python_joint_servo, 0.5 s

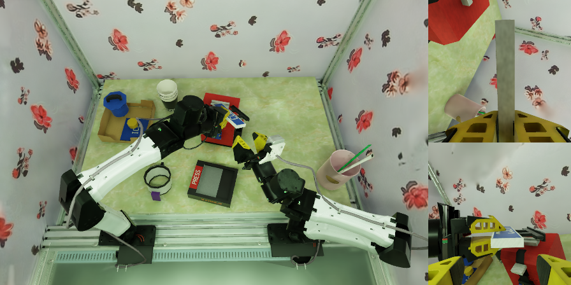R joints 64 40 29 22 42 14, 218 -111 346, 92 38 13, 40 -84 -36, 57. L joints -47 86 79 -16 3 -101, 315 -55 322, 57 -71 -41, 41 -18 89, 10. Camera -158 -15 985, 49 0 -87, -1 -100 -1
right.servo_j([1.121, 0.695, 0.499, 0.380, 0.733, 0.244])
right.gripper.move(0.057)
left.servo_j([-0.827, 1.506, 1.378, -0.279, 0.055, -1.757])
left.gripper.move(0.010)

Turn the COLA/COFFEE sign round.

right.servo_j([1.128, 0.710, 0.504, 0.361, 0.754, 0.235])
left.servo_j([-0.823, 1.508, 1.369, -0.276, 0.067, -1.810])
left.gripper.move(0.000)
